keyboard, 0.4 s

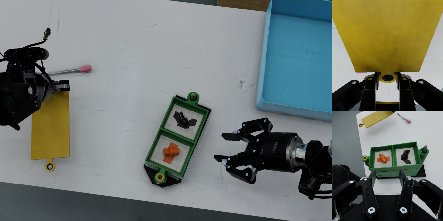R 124 801 127, -71 68 17, 39 19 90, 52. L -305 942 314, -2 94 34, -100 0 -6, 31. Camera 1019, 0 97 25, 100 0 0

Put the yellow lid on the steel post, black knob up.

R> a18 r15 w1 k1 e2 j7 L> d17 r11 s6 i3 q2 l7 x31
